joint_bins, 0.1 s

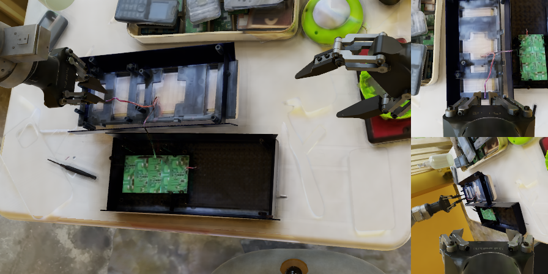R joints 58 57 -153 104 157 -40 -49, 347 -133 204, -8 87 -49, -35 -49 -80, 84. L joints -41 -35 111 -103 -41 25 41, 403 234 72, 0 -21 -98, -100 4 0, 15. Camera 150 -194 853, 21 29 -93, 4 -96 -29

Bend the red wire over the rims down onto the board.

128 128 128 128 128 128 128 213 130 127 128 129 128 127 127 41
